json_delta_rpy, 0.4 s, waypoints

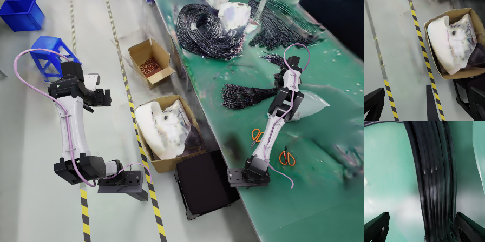R 535 -599 43, 33 -27 -91, -95 -11 -31, 69. L 269 358 308, 44 1 -90, 3 -100 0, 90. Camera -195 13 990, 47 -1 -88, -2 -100 0

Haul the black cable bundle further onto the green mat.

{"right": {"position": {"x": -13.4, "y": 11.9, "z": 2.1}, "rotation": {"roll": 1.3, "pitch": 2.8, "yaw": 1.2}, "grip": 0.81}, "left": {"position": {"x": 0.1, "y": 0.0, "z": 0.1}}}
